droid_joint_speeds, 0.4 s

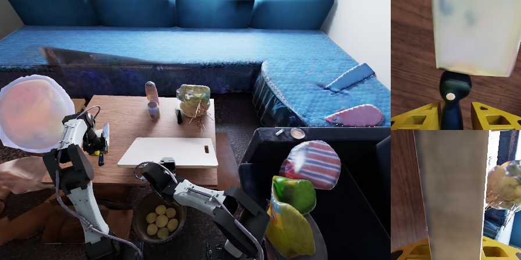R joints 54 93 54 -6 42 -55, 325 34 134, 85 5 -52, 53 -1 85, 15. L joints 20 134 120 -77 0 5, 422 389 60, -2 -1 -100, 27 -96 0, 23. Camera -47 -65 830, 63 -3 -78, -2 -100 2

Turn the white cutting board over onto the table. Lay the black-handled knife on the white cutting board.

[0.21, 0.33, -0.57, 1.26, 0.37, -0.21, 1.00, 0.00, 0.00, 0.00, 0.00, 0.00, 0.00, 1.00]
